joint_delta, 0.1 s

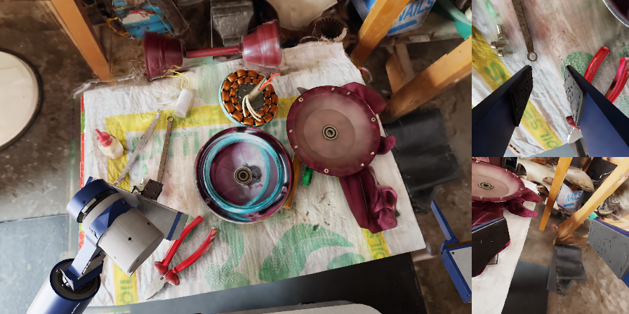R joints -137 69 120 -146 33 35 -16, 389 -402 113, 93 -1 -37, 11 -95 30, 86. L joints -114 -98 131 -105 -9 121 -20, 427 198 63, 12 -6 -99, -45 -89 0, 34. Camera 302 83 734, 32 -8 -94, -9 -99 5

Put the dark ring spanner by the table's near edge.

R503499503497502505501500 L424472453650502435473499
